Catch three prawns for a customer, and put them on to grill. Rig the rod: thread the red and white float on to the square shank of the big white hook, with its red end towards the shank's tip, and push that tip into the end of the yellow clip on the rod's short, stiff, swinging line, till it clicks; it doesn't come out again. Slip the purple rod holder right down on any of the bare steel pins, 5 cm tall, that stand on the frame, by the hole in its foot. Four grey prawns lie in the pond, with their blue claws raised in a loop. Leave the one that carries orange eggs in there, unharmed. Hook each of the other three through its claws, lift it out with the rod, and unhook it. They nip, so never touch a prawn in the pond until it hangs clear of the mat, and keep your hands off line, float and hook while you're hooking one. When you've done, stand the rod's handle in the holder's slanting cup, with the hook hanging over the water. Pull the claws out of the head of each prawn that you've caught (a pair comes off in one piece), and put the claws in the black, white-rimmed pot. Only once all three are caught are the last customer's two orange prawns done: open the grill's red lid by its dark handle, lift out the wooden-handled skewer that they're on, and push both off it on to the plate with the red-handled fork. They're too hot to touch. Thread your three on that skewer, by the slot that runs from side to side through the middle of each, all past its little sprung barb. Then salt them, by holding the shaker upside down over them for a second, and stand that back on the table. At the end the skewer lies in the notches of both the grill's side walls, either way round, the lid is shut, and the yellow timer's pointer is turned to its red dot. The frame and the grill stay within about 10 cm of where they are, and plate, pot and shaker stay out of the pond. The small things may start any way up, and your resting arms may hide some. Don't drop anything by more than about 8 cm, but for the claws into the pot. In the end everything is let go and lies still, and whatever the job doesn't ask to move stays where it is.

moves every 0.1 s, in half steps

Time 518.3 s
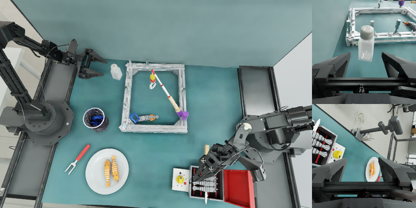C568 R536655245446555437442421480067 L438686369596523484484500401066

R482436421514508545500
R489432413514510545500
R506438420514510537500
R518444428512510529500
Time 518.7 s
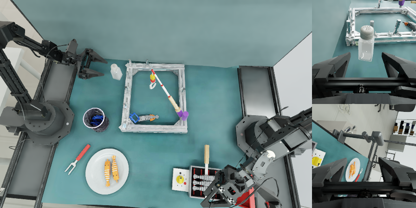C568 R536646230432546443462411473067 L438686369596523484484500401066

R524446439512512526500
R516458458509510518500
R533472467509512508500
R546478475513512507500
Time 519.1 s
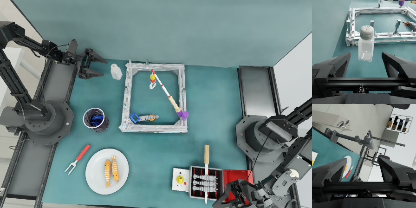C568 R542641222425543451471411466067 L438686369596523484484500401066

R564480466519510508500
R549482475513508507500
R550490487519508505500
R556498497524508505500
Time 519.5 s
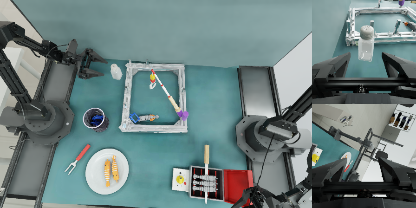C568 R553640219421546458473414457067 L438686369596523484484500401066

R572504495528506504500
R575510503532504503500
R574514511537502502500
R556508510530502503500
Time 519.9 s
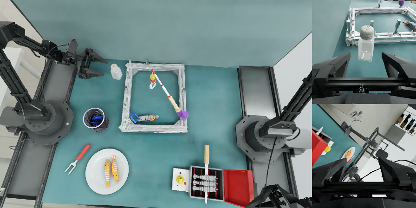C568 R567642221421552469473424441067 L438686369596523484484500401066

R557512515532502506500
R560518519539502508500
R544510512528502507500
R541510514529500508500
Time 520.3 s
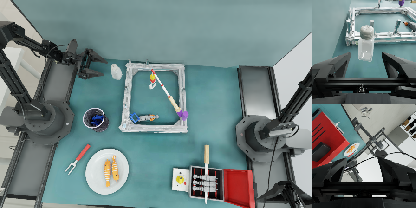C568 R576646224419555479475436427067 L438686369596523484484500401066

R540514520536502510500
R550520522544500514500
R549520521545498516500
R541520521546500520500
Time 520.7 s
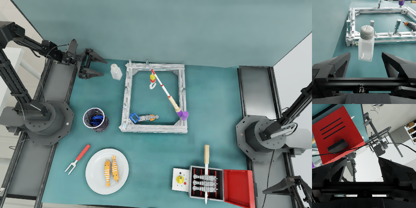C568 R584650229415552492480455413067 L438686369596523484484500401066

R536518520544500522500
R532518518543500523500
R529518518543500523500
R519510511528500517500
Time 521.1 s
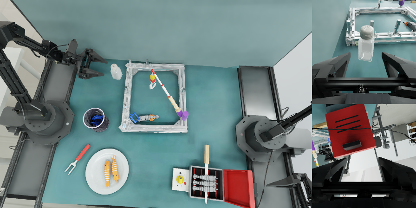C568 R590653232410542504484475404067 L438686369596523484484500401066

R514508509525500516500
R514508509525500516500
R516508511527500515500
R512504509520500513500
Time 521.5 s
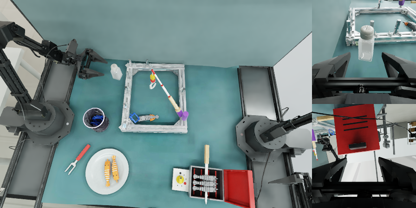C568 R593655234407535509486487402067 L438686369596523484484500401066

R503504508516500511500
R496504508514500509500
R493506508514500509500
R490508510517500509500
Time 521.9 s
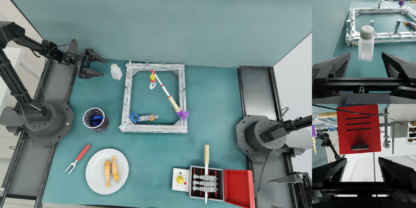C568 R593657235406531511487493401067 L438686369596523484484500401066

R489508511517500509500
R490502507512500509500
R494500505508500507500
R495496504505500506500
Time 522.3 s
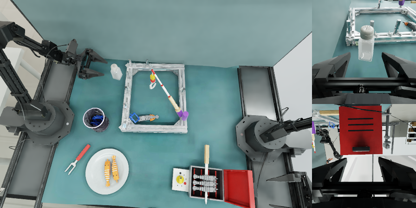C568 R592658236405529511487497401067 L438686369596523484484500401066

R495496504505500504500
R494494502
R492494503
R494496505
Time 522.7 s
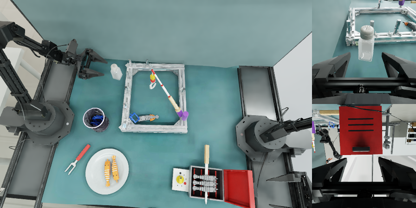C568 R592658236405529511487498401067 L438686369596523484484500401066

R494494502
R495494504
R495494504504502505500
R495494504
R494494502
R494494502
R476502508504502505500
R463510511505502506500
R455512514506502508500
R461510512505502506500
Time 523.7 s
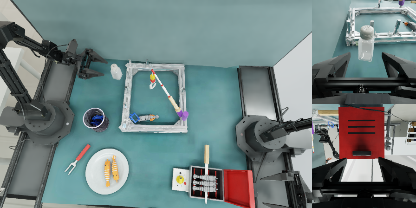C568 R588660237405528512488499401067 L438686369596523484484500401066

R470506510505502506500
R473504508504502505500
R475502507504502505500
R475502507504502505500
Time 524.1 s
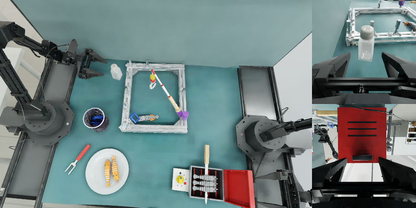C568 R584661237405528512487499401067 L438686369596523484484500401066

R476500508504502505500
R476500508504500505500
R476500508
R482498506
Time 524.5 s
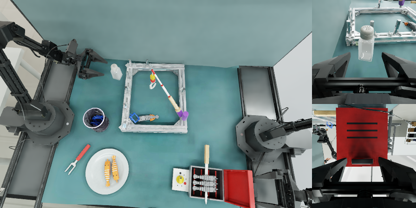C568 R582662237404527511488500401067 L438686369596523484484500401066

R488496507
R492494506502502506465
R492494506502502506465
R492494506502502503478
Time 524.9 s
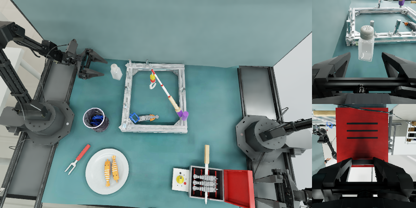C568 R581662238404527511488499401044 L438686369596523484484500401066

R494494505502502503490
R494494505504502505490
R492494506504502505490
R494494505
R492494506
R492496506
R492494506504502505490
R492494506
R494494505
R494494505
R492496506
R492494506504502505490
R492494506
R492496506
R494494505
R494494505
R473486508500502487504
R454478510498502471500
R440478513496504462500
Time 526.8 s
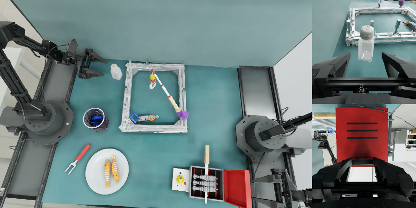C568 R578661238409539511488499401044 L438686369596523484484500401066

R434478515497504460500
R429486516498502458500
R429490516498504458500
R431496515497504457500
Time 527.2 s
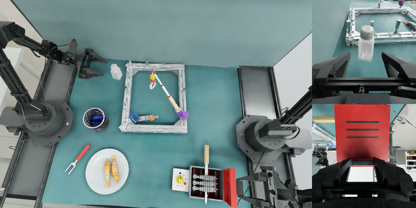C568 R567660240423563510488500401044 L438686369596523484484500401066

R432502517497504457500
R434508515496504458490
R437514516497506457490
R442518517496506455490
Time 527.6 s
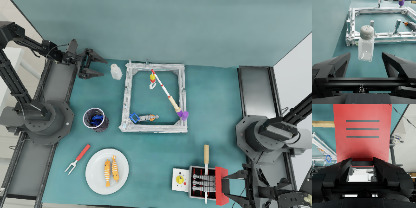C568 R557662241443582508488501401044 L438686369596523484484500401066

R444520515496506455490
R449524516496506455490
R452526516496506455490
R457532516498506454490
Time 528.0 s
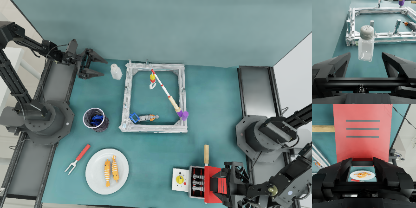C568 R550667242468595505488501401044 L438686369596523484484500401066

R458532514496506452490
R461534515496506452490
R465536514496504452490
R468538514496506452490
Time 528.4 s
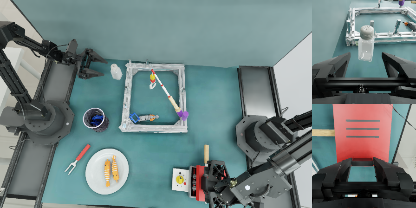C568 R544673242496600502488502401044 L438686369596523484484500401066

R473536513496506455490
R481524512498504468490
R486520511499504473490
R486518508498502474490
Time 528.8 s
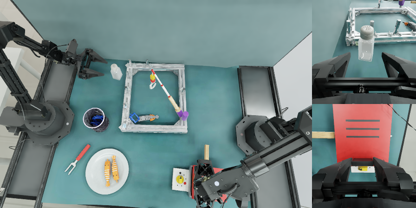C568 R541679243516599500488502401044 L438686369596523484484500401066

R487518510498502474490
R492512509499502483490
R492508509499502486490
R492508509499502486490
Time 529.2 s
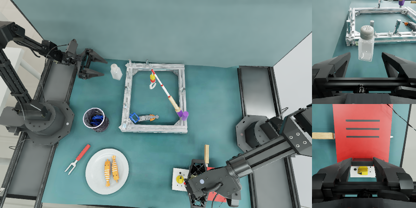C568 R540682243526596499488502401044 L438686369596523484484500401066

R492510509499504483490
R490510510499504483490
R490506507499504486490
R493502508498502491490
